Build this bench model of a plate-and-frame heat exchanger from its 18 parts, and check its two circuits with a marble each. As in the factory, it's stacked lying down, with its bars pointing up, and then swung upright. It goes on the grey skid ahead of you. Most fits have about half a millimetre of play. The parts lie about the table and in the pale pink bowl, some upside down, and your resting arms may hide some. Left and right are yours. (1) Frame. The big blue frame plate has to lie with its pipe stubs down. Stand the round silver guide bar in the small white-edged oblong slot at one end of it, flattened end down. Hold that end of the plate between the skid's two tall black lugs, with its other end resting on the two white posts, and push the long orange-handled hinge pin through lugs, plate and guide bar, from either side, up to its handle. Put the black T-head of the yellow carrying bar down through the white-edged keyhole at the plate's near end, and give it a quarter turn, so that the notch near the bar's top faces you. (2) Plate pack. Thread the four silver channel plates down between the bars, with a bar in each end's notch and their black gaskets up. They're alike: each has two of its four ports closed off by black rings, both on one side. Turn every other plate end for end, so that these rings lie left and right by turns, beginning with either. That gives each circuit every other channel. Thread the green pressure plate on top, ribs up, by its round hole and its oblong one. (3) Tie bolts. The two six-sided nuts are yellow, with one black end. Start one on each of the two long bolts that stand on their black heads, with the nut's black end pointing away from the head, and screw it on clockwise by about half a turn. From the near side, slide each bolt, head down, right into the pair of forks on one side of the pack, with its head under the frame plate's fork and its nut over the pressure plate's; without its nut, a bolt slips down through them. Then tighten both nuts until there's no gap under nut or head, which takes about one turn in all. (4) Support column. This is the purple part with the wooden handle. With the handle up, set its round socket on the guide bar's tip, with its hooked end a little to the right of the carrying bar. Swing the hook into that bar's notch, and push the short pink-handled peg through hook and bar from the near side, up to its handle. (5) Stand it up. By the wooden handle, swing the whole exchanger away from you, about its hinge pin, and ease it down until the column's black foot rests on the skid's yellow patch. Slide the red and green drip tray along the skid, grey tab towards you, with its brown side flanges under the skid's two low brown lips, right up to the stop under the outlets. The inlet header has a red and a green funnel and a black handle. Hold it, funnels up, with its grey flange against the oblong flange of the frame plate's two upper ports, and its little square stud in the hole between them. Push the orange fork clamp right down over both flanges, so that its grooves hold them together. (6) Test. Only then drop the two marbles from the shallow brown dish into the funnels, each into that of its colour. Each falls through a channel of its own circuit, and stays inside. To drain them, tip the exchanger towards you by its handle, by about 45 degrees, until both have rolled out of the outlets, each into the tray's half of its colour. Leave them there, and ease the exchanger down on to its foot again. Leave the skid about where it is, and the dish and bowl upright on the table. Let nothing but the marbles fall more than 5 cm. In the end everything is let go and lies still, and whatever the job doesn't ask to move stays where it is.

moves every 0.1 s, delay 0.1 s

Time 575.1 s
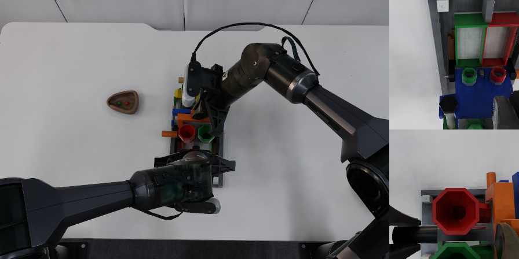C567 R501665329451587496505507600008 L502674307503590543400501505017

R500508500
R499509499
R499506499
R499506499
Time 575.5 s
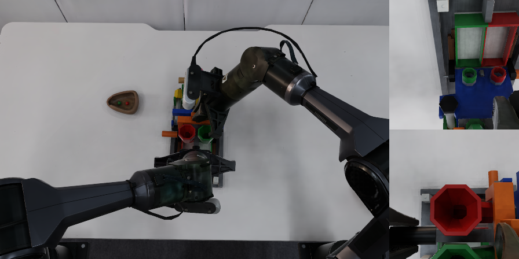C567 R501668329451587495504508600008 L502674307503590543400501505017

R500506499
R500505500
R500506500
R499506499
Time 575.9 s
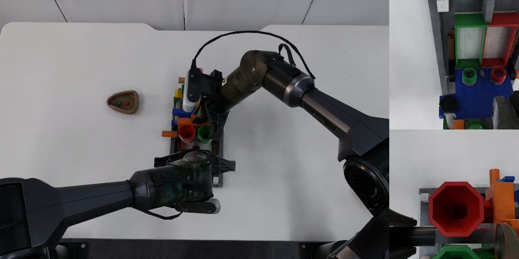C567 R501670329451587495504508600008 L502674307503590543400501505017

R499505499
R500503499
R500503500
R500504500
